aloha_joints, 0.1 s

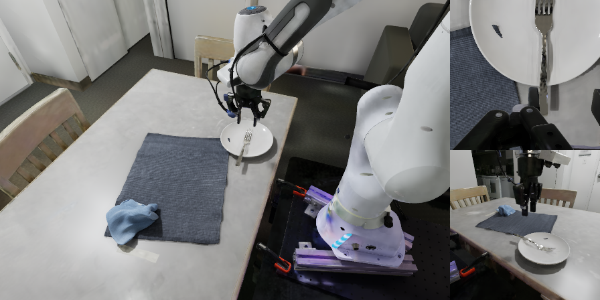R joints 13 -9 -47 -154 -14 147 -115, 340 -218 156, -2 -1 -100, -100 -3 2, 49. Camera 172 454 741, 24 -65 -72, -94 -34 0
[0.225, -0.162, -0.819, -2.694, -0.242, 2.563, -2.010, 0.56]

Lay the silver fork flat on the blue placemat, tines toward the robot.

[0.256, -0.115, -0.853, -2.672, -0.164, 2.593, -2.119, 0.57]
